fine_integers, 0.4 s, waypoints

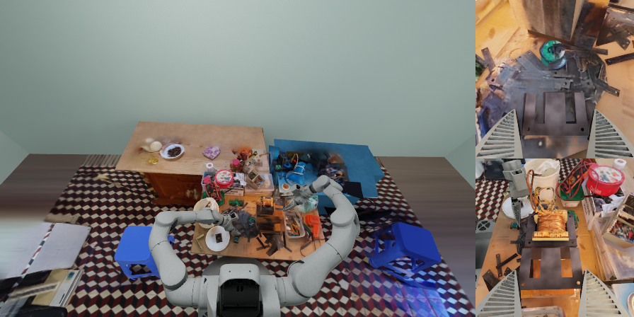R 530 -324 281, 4 57 -82, 100 -9 -2, 100. L 459 -3 43, 16 -45 -88, -94 -33 0, 113. Camera -69 18 1460, 65 -2 -76, -1 -100 2
52997,-32365,28100,-19706,-17858,-6006,9969,45936,-305,4253,22787,-16180,5778,11302

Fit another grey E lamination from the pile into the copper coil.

52996,-32368,28098,-19709,-17856,-6009,9604,45900,-309,3581,22783,-16184,5752,11442
